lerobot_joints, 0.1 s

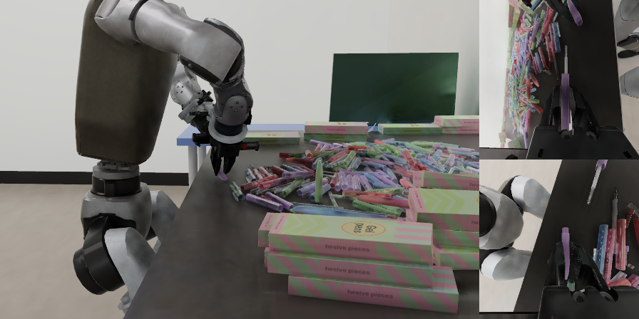R joints -69 -49 87 -33 42 40 21, 135 0 19, -17 51 -84, 95 32 -1, 11. L joints 16 97 -49 -41 15 6 24, 140 131 34, 58 -55 -60, -72 1 -70, 11. Camera 231 -988 258, -6 97 -22, 100 6 -1
{"right_j1.pos": -69.1, "right_j2.pos": -49.3, "right_j3.pos": 87.0, "right_j4.pos": -33.4, "right_j5.pos": 41.8, "right_j6.pos": 40.4, "right_j7.pos": 21.1, "right_grip.pos": 13, "left_j1.pos": 15.6, "left_j2.pos": 96.6, "left_j3.pos": -49.2, "left_j4.pos": -41.5, "left_j5.pos": 15.2, "left_j6.pos": 6.2, "left_j7.pos": 23.6, "left_grip.pos": 13}

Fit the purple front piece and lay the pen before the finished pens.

{"right_j1.pos": -67.8, "right_j2.pos": -49.8, "right_j3.pos": 80.8, "right_j4.pos": -38.3, "right_j5.pos": 52.7, "right_j6.pos": 48.7, "right_j7.pos": 11.6, "right_grip.pos": 0, "left_j1.pos": 15.6, "left_j2.pos": 96.6, "left_j3.pos": -49.2, "left_j4.pos": -41.5, "left_j5.pos": 15.2, "left_j6.pos": 6.2, "left_j7.pos": 23.6, "left_grip.pos": 0}
